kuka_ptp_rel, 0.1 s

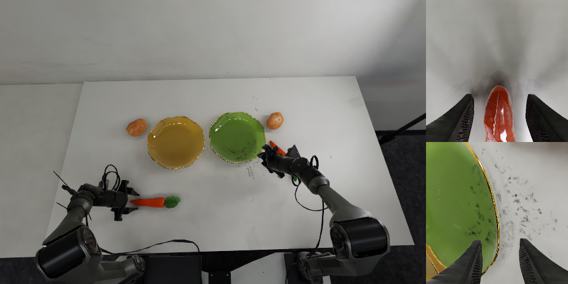R joints 7 98 -50 51 23 16, 378 -184 75, 46 36 -81, -65 -49 -58, 32. L joints 29 98 -41 -32 50 -31, 234 331 22, 7 -39 -92, 99 -10 12, 45. Camera 76 28 941, 40 -1 -91, -3 -100 0

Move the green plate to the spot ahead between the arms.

R: PTP_REL {A1 0.88, A2 3.05, A3 -0.85, A4 5.61, A5 -1.58, A6 -5.22}
R: GRIP(31.7)
L: PTP_REL {A1 0.04, A2 -1.10, A3 -2.96, A4 -0.52, A5 2.49, A6 2.58}
L: GRIP(32.1)
